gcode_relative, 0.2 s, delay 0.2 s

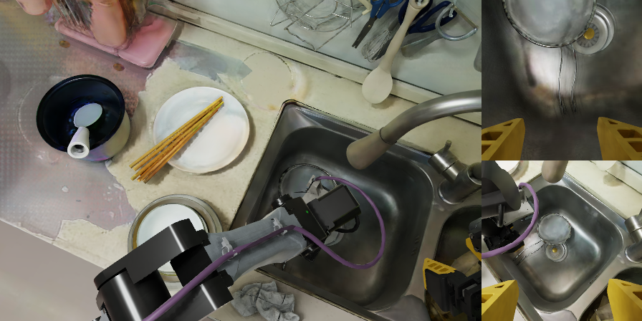R 165 -276 224, 64 32 -70, 45 -89 0, 63. L 233 -86 -7, 20 -10 -97, -50 -87 -1, 53. Camera 69 22 809, 35 1 -94, 6 -100 1

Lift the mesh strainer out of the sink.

T1 G91 G1 X0.0 Y0.0 Z0.0 A0.0 B0.0 C0.0 S63.8
T2 G91 G1 X-0.8 Y-2.3 Z-15.1 A0.5 B0.6 C-1.3 S54.2
